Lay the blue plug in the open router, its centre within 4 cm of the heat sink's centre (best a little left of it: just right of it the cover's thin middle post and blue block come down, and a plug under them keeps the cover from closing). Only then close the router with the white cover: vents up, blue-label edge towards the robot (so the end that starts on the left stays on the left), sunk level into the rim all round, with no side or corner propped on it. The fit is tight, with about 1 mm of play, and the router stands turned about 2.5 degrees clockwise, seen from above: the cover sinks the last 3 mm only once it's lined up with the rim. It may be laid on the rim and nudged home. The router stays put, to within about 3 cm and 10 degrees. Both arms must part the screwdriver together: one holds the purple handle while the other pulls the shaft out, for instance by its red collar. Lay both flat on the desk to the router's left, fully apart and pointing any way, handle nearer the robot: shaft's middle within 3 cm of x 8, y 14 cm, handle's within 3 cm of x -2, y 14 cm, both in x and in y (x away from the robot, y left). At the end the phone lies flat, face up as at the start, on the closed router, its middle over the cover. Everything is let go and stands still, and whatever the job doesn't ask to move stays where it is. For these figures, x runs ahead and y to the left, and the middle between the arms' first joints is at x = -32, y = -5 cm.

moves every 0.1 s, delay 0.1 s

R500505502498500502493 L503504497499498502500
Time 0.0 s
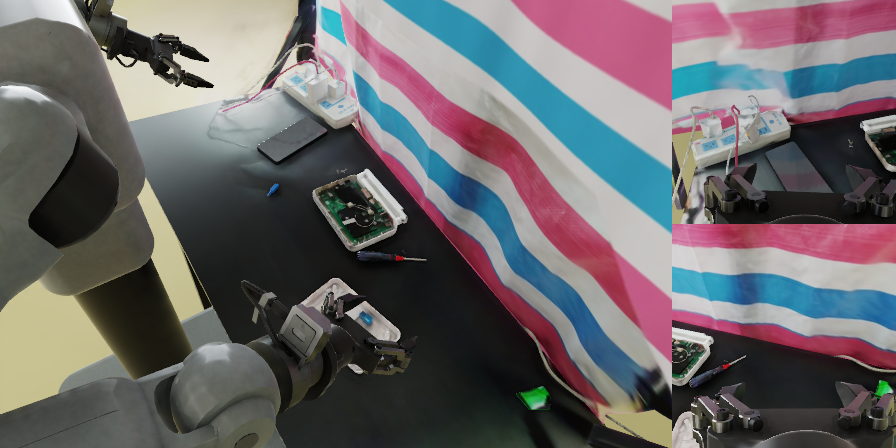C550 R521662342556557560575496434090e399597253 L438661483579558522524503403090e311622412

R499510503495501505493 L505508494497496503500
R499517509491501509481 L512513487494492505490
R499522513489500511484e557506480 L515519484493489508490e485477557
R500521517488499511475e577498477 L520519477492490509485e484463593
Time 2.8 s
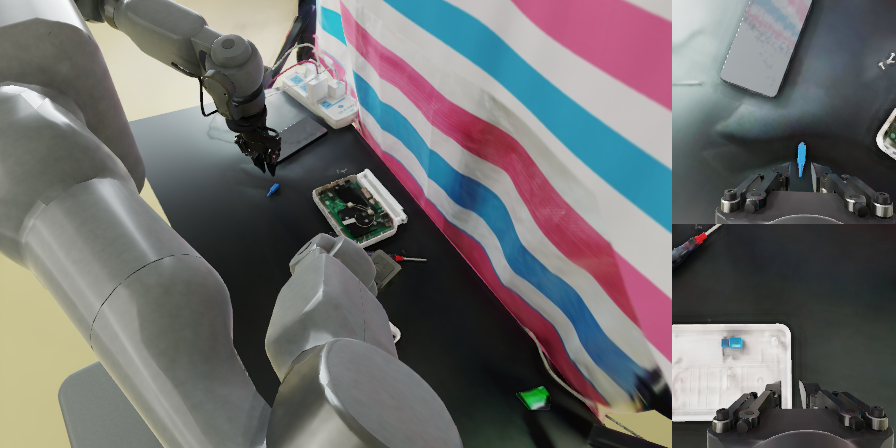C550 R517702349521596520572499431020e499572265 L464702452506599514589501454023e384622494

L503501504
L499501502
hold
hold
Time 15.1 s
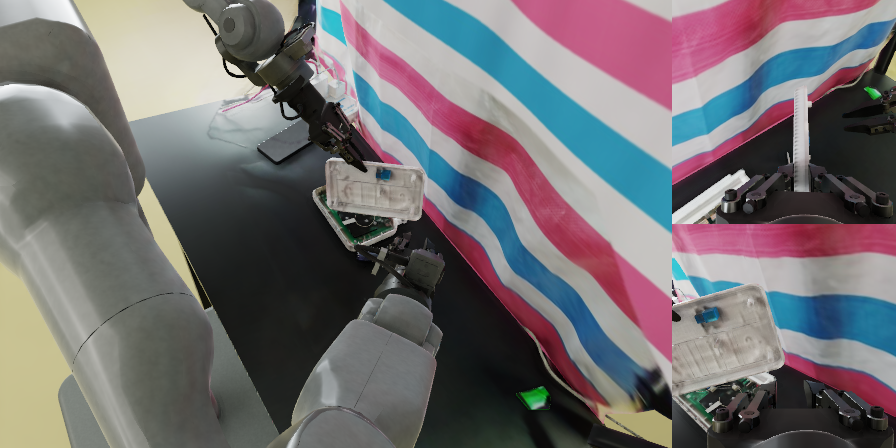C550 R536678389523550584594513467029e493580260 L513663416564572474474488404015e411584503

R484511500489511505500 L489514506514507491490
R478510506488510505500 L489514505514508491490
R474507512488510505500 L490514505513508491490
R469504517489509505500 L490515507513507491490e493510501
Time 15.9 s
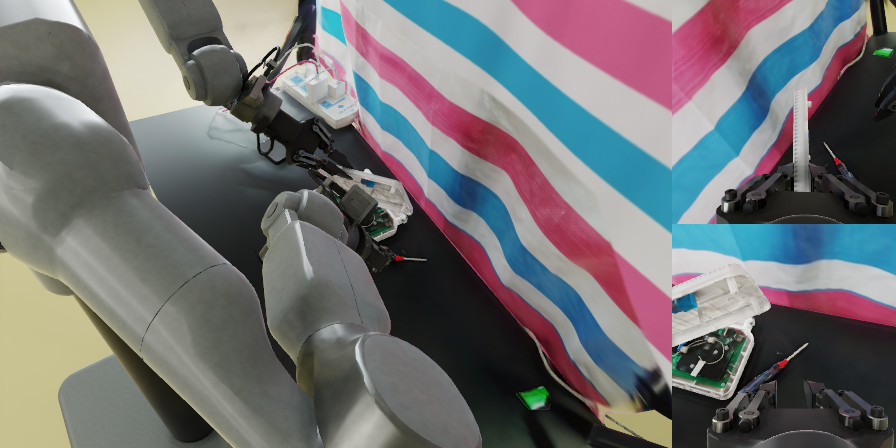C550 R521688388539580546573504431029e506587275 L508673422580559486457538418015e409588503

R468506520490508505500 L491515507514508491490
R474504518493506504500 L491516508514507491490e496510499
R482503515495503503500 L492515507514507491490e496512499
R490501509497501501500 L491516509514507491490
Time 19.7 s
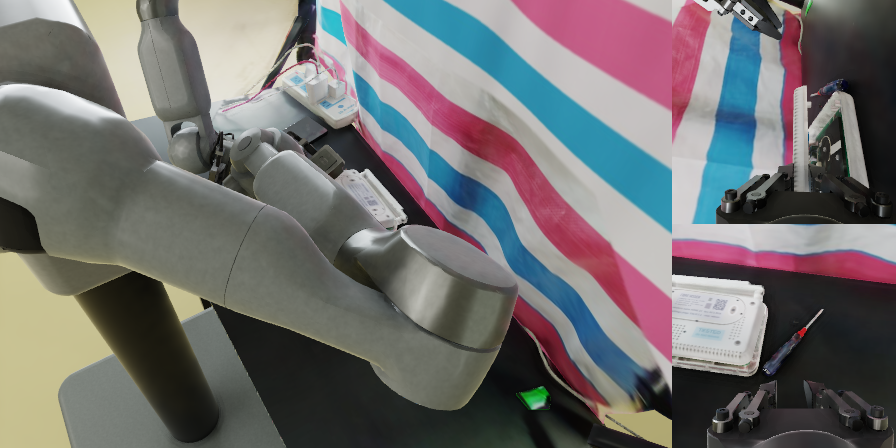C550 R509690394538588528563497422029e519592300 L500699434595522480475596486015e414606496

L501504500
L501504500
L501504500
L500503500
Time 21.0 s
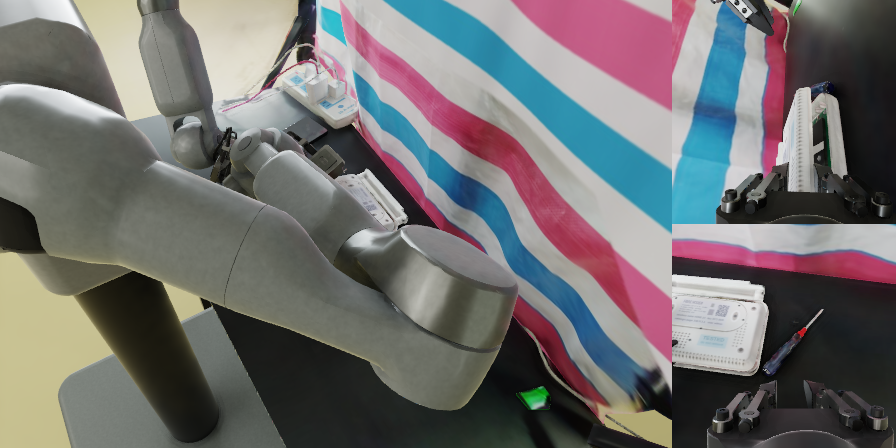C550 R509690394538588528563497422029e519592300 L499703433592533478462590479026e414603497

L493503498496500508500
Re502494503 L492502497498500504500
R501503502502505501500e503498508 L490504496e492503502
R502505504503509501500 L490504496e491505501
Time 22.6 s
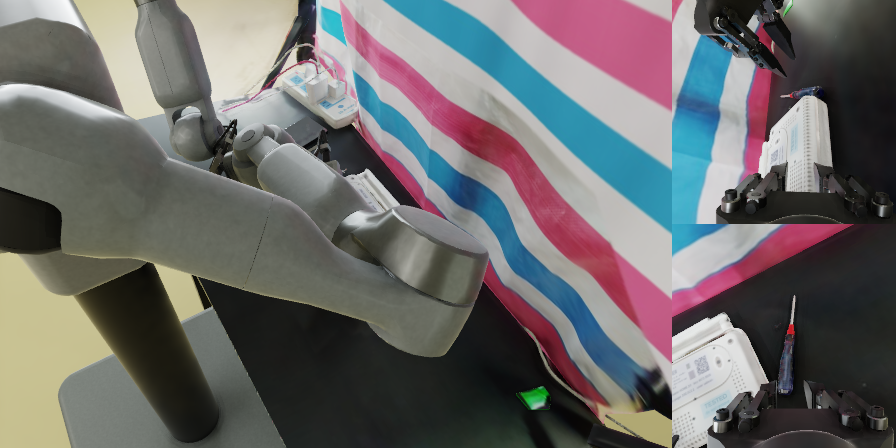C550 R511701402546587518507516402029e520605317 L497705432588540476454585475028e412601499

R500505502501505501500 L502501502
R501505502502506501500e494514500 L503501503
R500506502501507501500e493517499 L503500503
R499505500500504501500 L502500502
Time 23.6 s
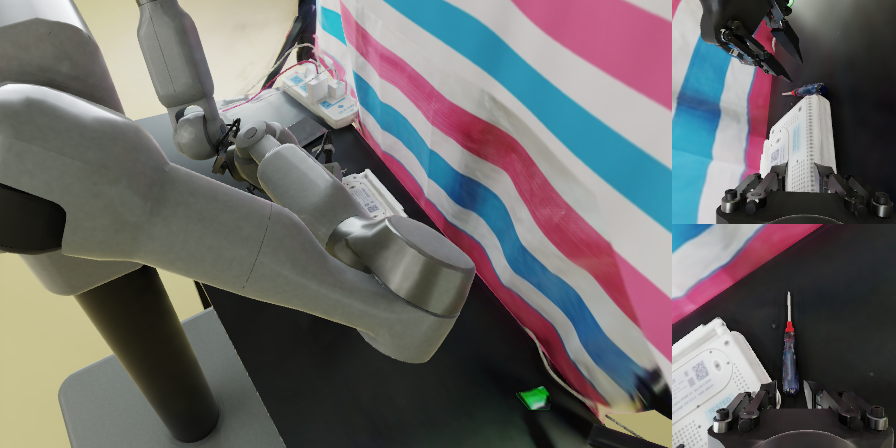C550 R511704404547587516497519402029e517611318 L498705433588540476454585475028e411599500

R510518500 L475488510498500506500
R510520501e492515495 L470485512497500510500
R509519501500501500500e491517495 L474482511497500509500
R505515500 L474482510496500510500e464471511
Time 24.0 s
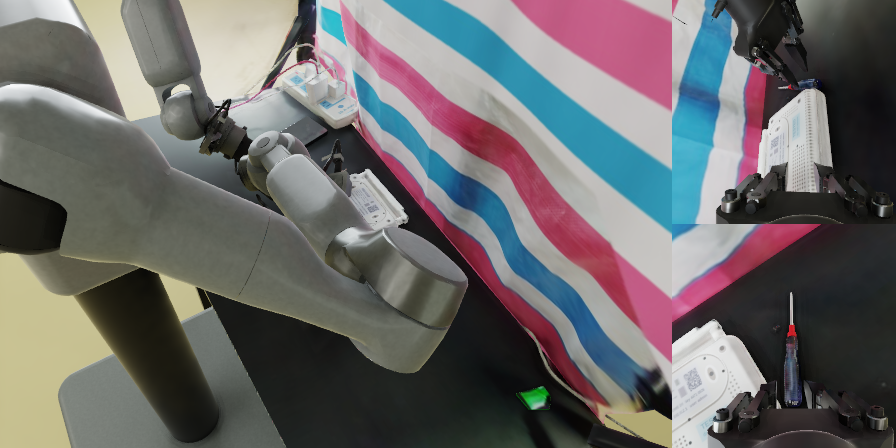C550 R515710405547587516498519402029e516614317 L489700438584548475447580473028e403590504

R505510500 L472482512496499511500e457469510
R504508501 L473480514496499510500
R502505501e494510497 L473480512495499514500
R499502500e494510496 L473481515494499517500
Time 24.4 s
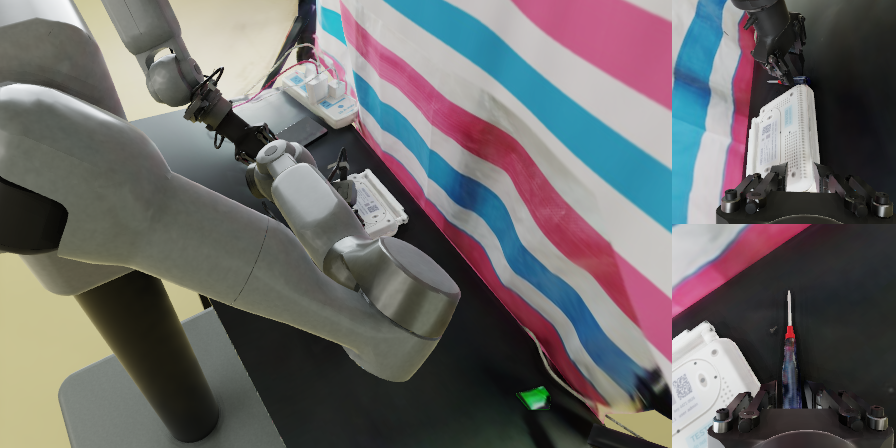C550 R517714405547587516497519402029e514617317 L478694444575561473434568469028e389578507

R498501499 L486485507496499508500
R500501498500501500471 L494492506497499508493e485491499
R501500499500501500471 L490498504495500516493
R500500499500500500481 L498493509495499516495
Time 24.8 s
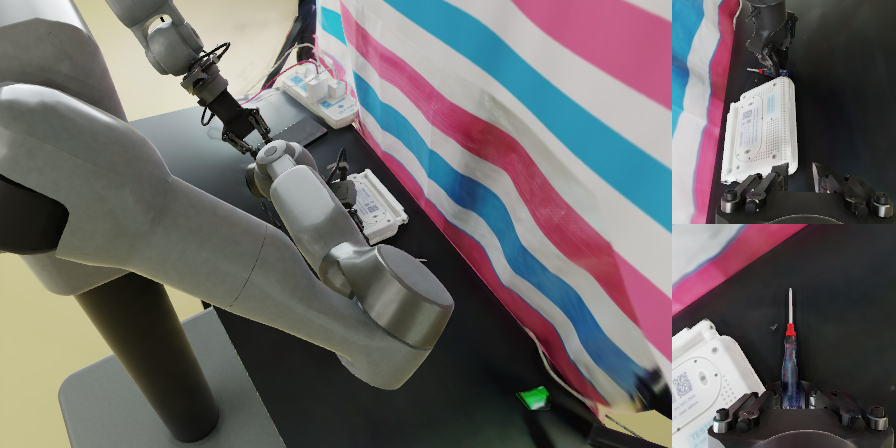C550 R517714405547587515497519402018e513620316 L471690447562572469422551464024e379569507

R500501499499500500483e495507496 L499494510495499516500
R500501499499500500483e494508495 L498496509495499516500
R500501499500501501483 L499496511496500516500e513493500
R499491498 L498497511496500517500e515495500
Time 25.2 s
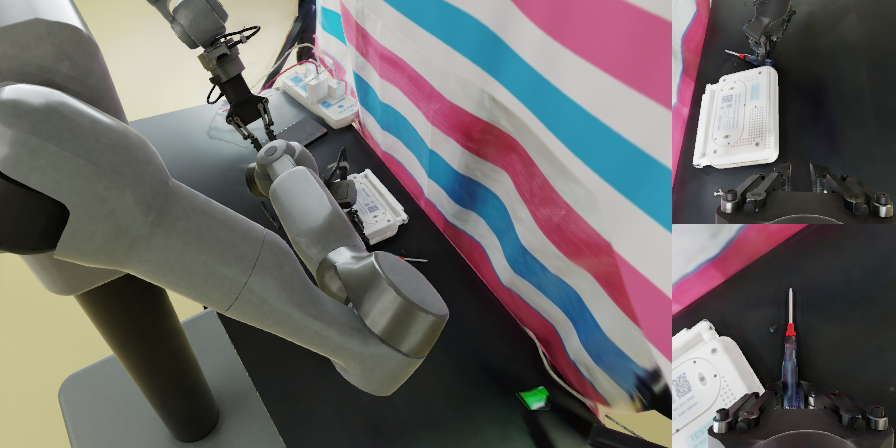C550 R517714405547587515497519402017e512621315 L469689450542583463412526460021e383564507

R499482497 L499497511495499516500
R497472500500496499490 L499499508497499512500
R495468502501493499490 L500500508498499508500
R492478505501488500490 L499500503499500504500
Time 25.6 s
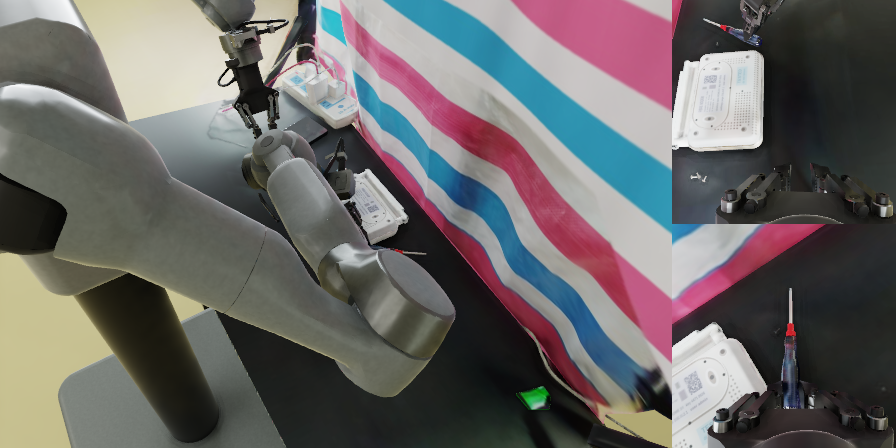C550 R515707405546587516500519402017e513619313 L467688453524587458409505458021e389562506

R490490506500483500490 L500501503
R489496506500482500490
R488498506500482500490
R488498507500482499490
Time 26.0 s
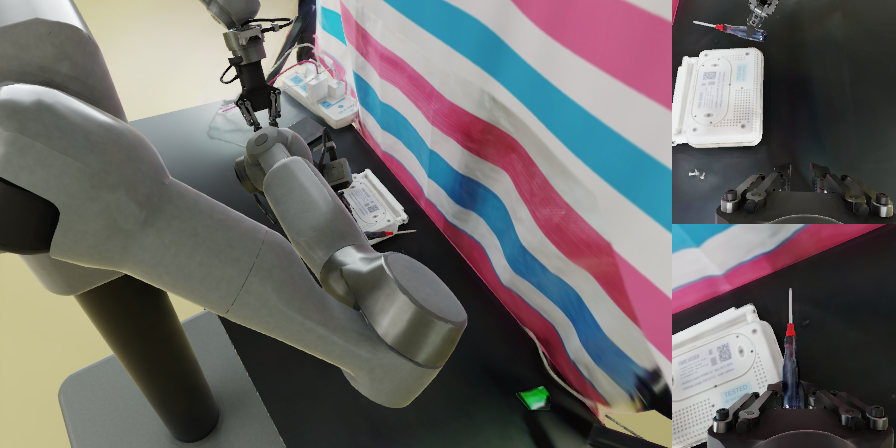C550 R511703408540587528524519405017e514614309 L468687454523588458409503458021e390561506

R488497507499481499490e506485494
R488497508500481500490e506484495
R490496508500482500490
R490497506499482499490
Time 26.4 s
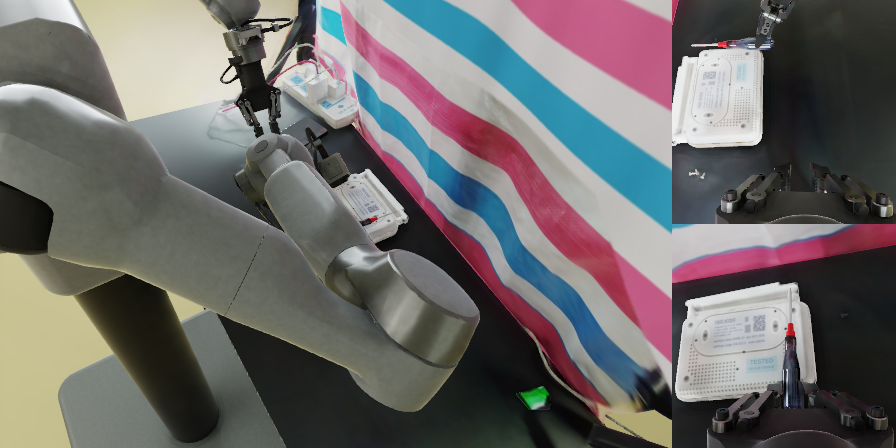C550 R506702413531587538550519415017e516609307 L468688454523588458409503458021e390561506

R490497508500482499490
R490497508500482500490
R491497508500482499490
R492497508500482499490
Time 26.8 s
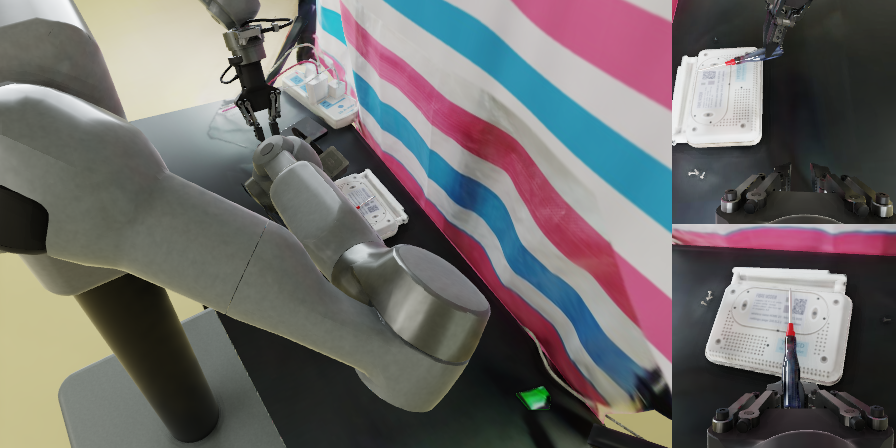C550 R500701417519587545571519433017e517605305 L468688454522588458409503458021e390561506

R491498508500481499490
R493497509500482499490
R492498508500482499490
R492497509501482499490
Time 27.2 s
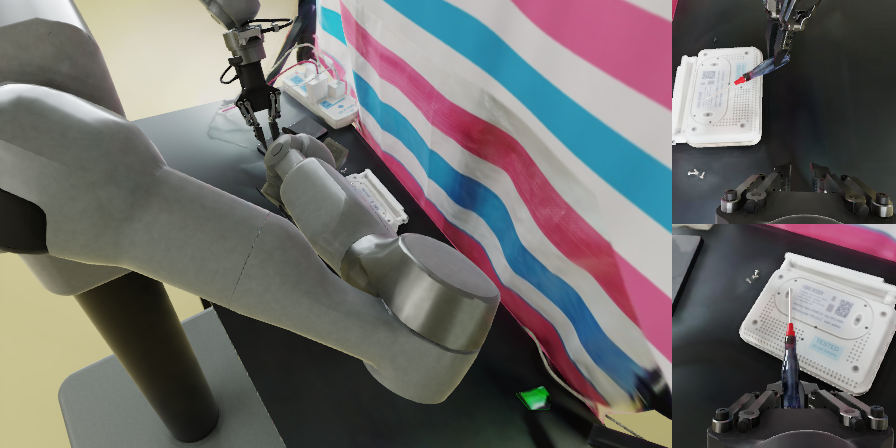C550 R495700420506587549587519455017e519601306 L467688454522588458409503458021e390561506

R490498509500482499490
R491498510500482499490
R490497512500481499490e510479520
R491498511500481499490e511474525
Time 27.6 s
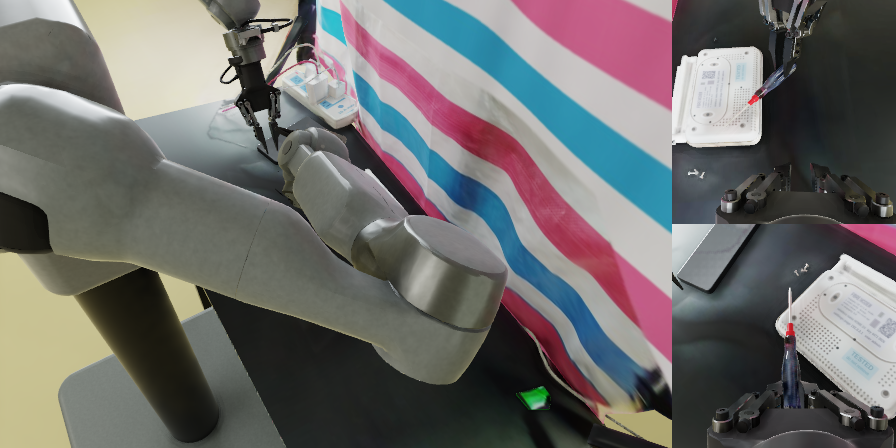C550 R490700424492587549596520481017e521597309 L467688454522588458409503458021e390561506

R492497511500480498490
R492497510500481498490
R490497511500482499490
R490498511500482499490e506470536
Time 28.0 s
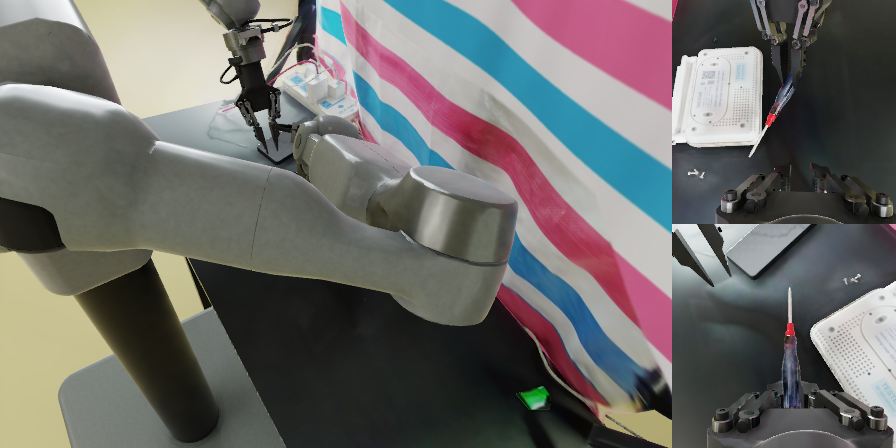C550 R485699429479587545598519509017e524589318 L467688454522588458409503458021e390561506

R491499510500483499490e505465539
R498499507500487498490
R498499506500490498490
R496499505500491499490e500481523
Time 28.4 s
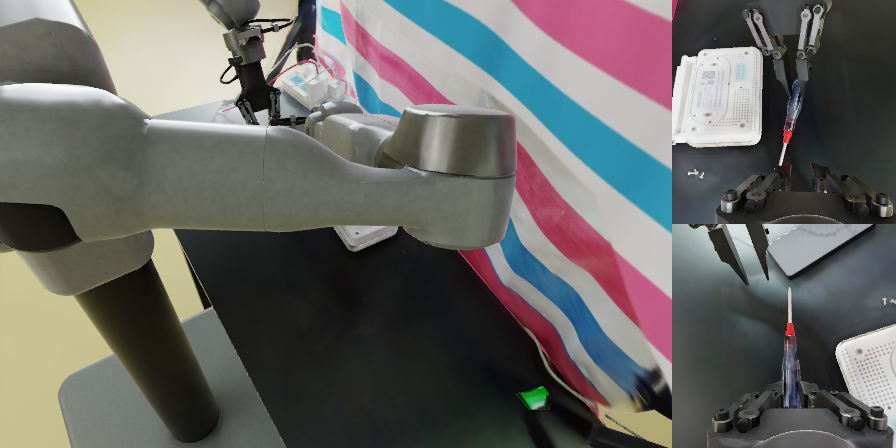C550 R481698432470587539594520529017e525580330 L467688454522588458409503458021e390561506

R495499505500492499490e499479525
R498499504500492498490
R498499504500494499490
R498499505500494500490
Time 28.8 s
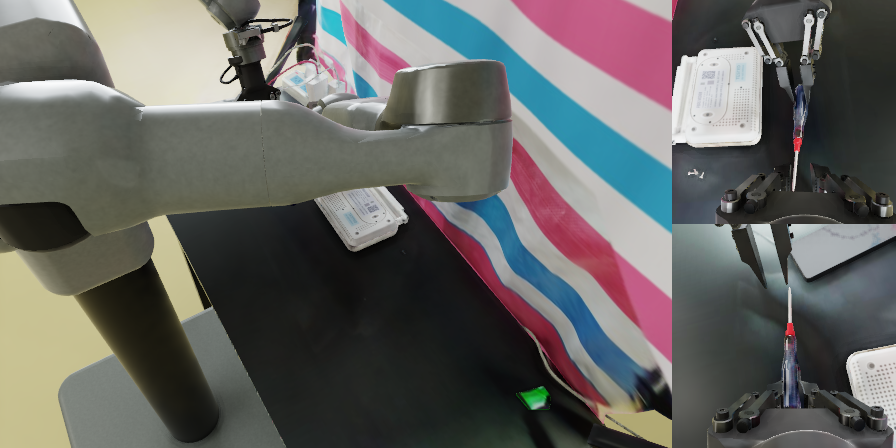C550 R479698434466587536590519539017e525574337 L467688454522588458409503458021e390561506

R497500504500493500490e497486519
R499500504501495499490e497484518
hold
hold
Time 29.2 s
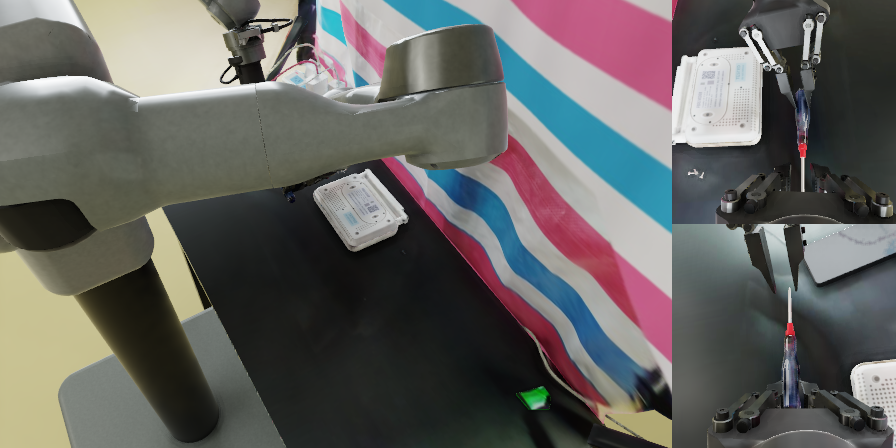C550 R478698435463587533587519546017e524571342 L467688454522588458409503458021e391561506

hold
hold
L502506496
L503512492
L505519488
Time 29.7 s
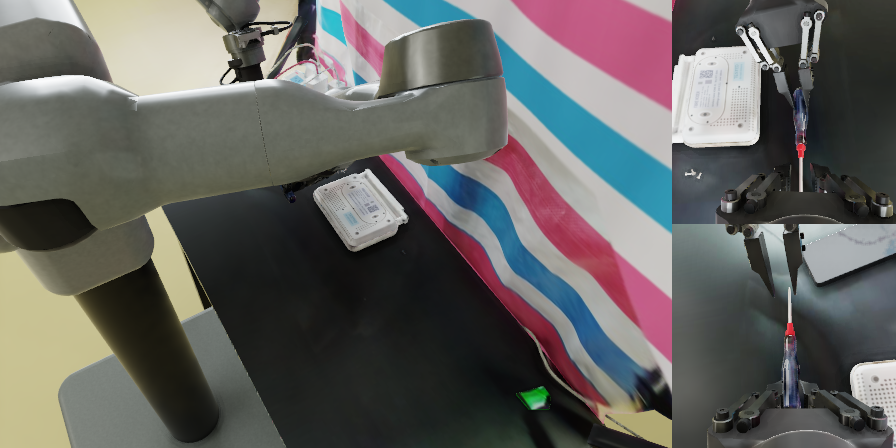C550 R478698435464587533587519546017e524570343 L467689453522588458409503458021e392562506

L508524487
L506520489
L505512494
L505505499e502508500
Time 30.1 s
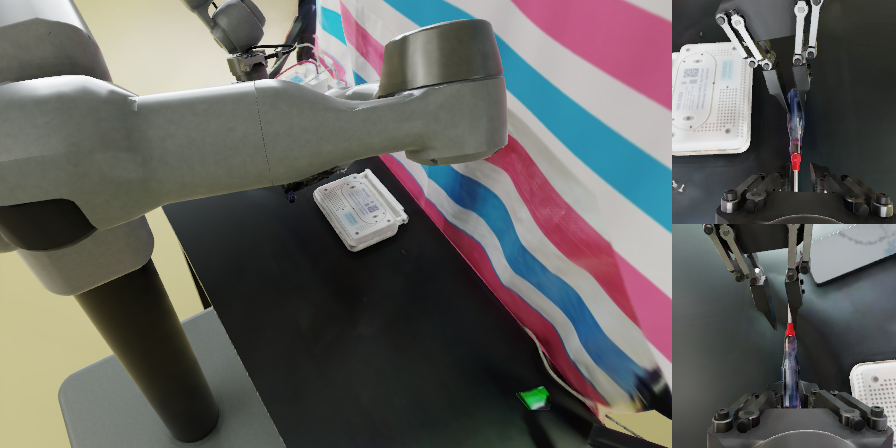C550 R478698435464587533587519546017e524570343 L468698448522588458409502458021e399567506

L505501500e499505501
L504499502500500499479
L503499502500500500479
L503499502500500500489
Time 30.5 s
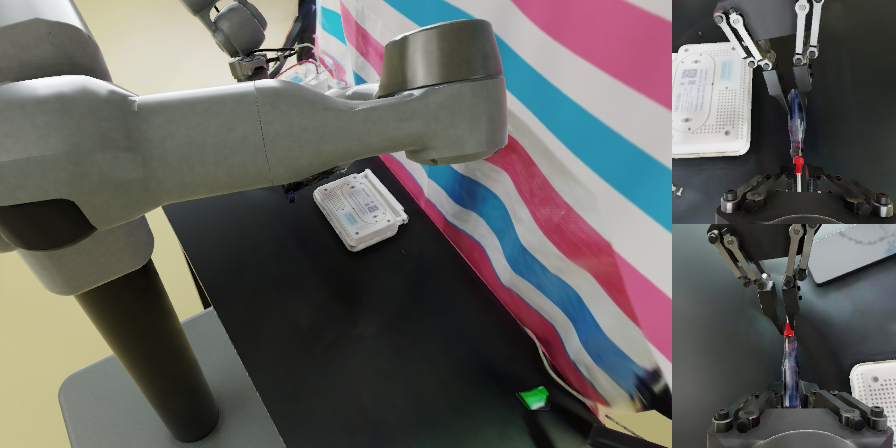C550 R478698435463587533587519546017e524570343 L469699447522588457409502459009e399568506

L503499501500500500495
L503499501500500499495
L503499501500500499495
L500499506
L497499511
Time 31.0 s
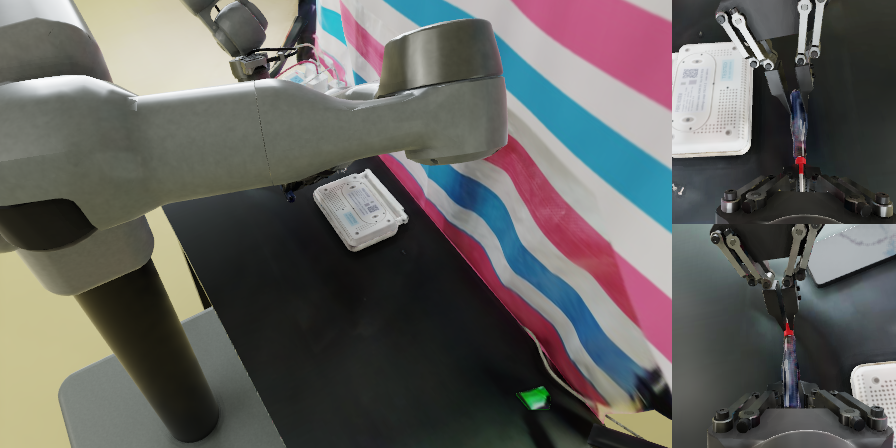C550 R478698435463587534587519546017e524570343 L469698448522588457409503459006e399568506

L492500521
R500501498 L490500526
R499499501 L495500521
L497500516
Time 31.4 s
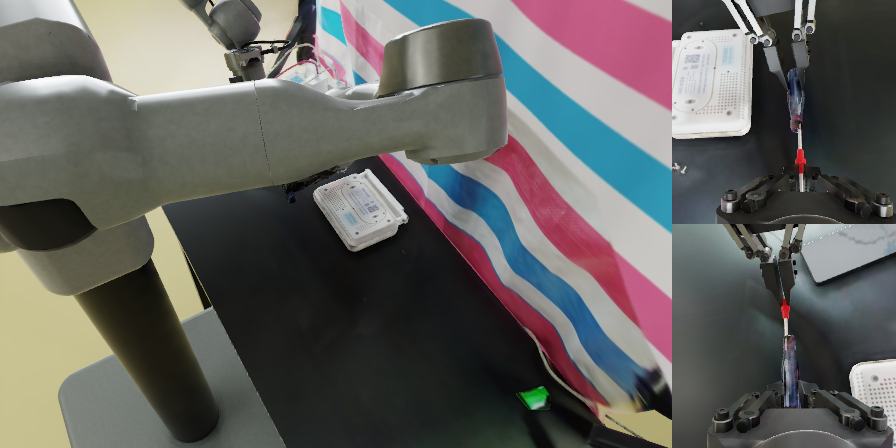C550 R478698435464587533587518546017e524570343 L465699454522588457409502459006e394568507

L496499515e486503501
L496500516e485504501
L499499512
L500499510
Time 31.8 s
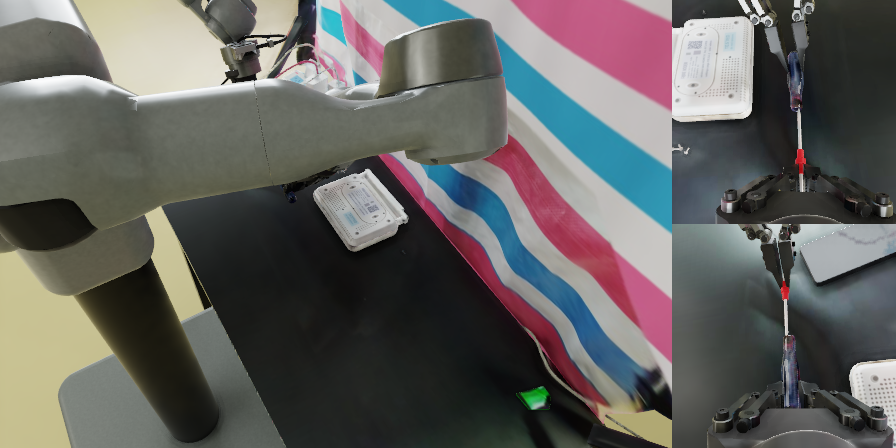C550 R478698435464587533587518546017e524570343 L463699459521588457409502459006e389568507

L501499508
L501499507
L500499507
L500499509
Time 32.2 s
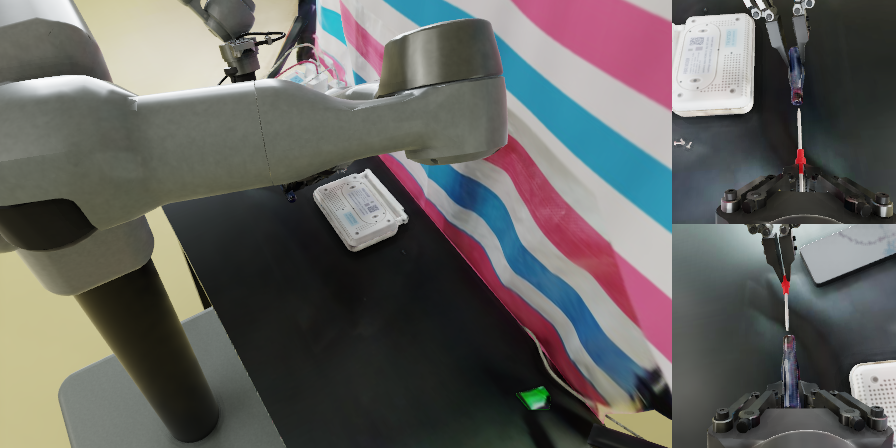C550 R478698435464587533587518546017e524570343 L462699461522588457409502459006e388568507

L500499509
L500499508
L501499505
L502500504
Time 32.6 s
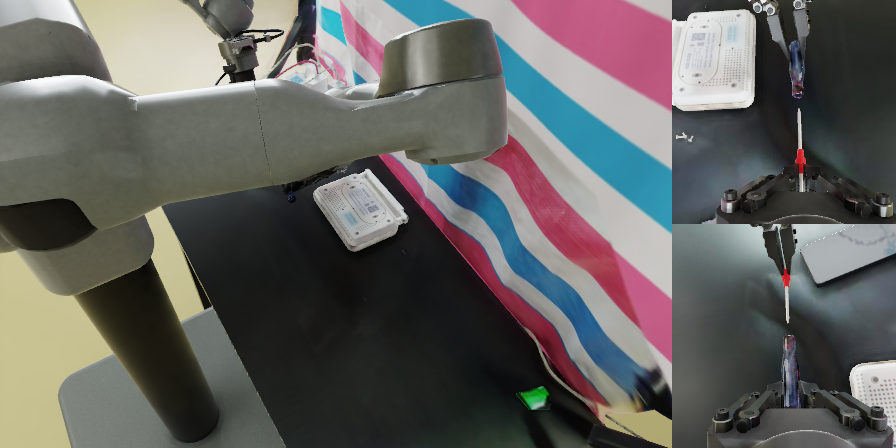C550 R478698435464587533587519546017e524570343 L461699463522588457409502459006e387568507

L502499503
L502499502
L501499502
L501499502
L502499502
L502499501
L502499501
L502499501
L502499501
L502499501
L502500501
L501500501
hold
R493502500 L503501501500496500495
R486504501 L505503501500493500495
R475509507 L506506499500489500495
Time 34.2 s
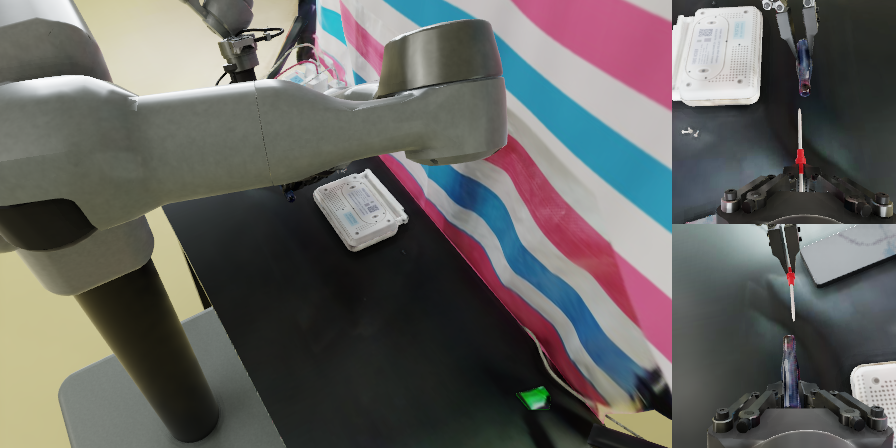C550 R477698436464587534587518546017e524571344 L463699465523588458411503455006e386569507

R469512513 L507507499500487500495
R470511512e494509526 L505506498499489500495
R473512515e493510527 L506505498499489500495
R475514518 L507506499500487500495
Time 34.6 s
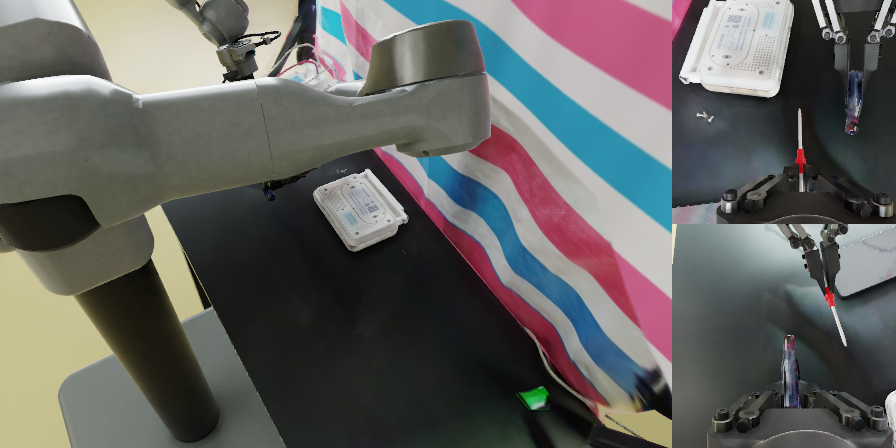C550 R466702440464587534587519546017e522575351 L465702465530588463420503440006e385571507

R473514519 L506506498500488500495e492511500
R476516517 L507507497499486500495e491514500
R480518515 L510508498499482499495
R488518508 L510509497499482500495
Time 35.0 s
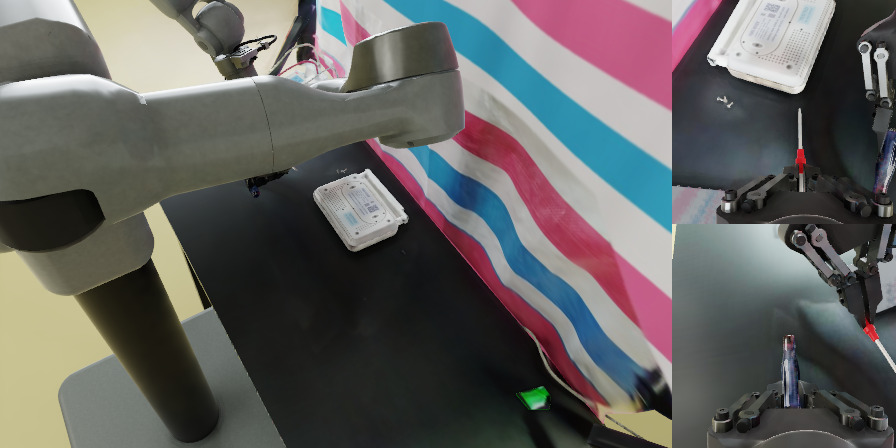C550 R457707447464587534587518546017e519582360 L469704466538588471434503425006e383575508

R494517503e497520502 L509510497499482500495
R500514500e499518497 L509511497500486500495
R501511500 L506512495499490500495
R503506500 L504513497500494500495e504514499
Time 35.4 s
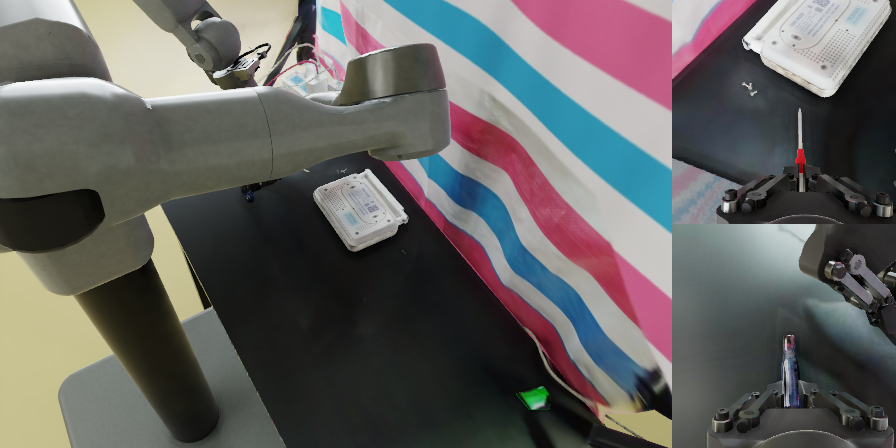C550 R454713449463587533586519547017e518588362 L472709466543588480454503411006e383580507

R502502500 L501516500e504513499
R501501500500500500514 L501513500
R501500500500500500514 L502510501
R505493497500500500511 L502505501
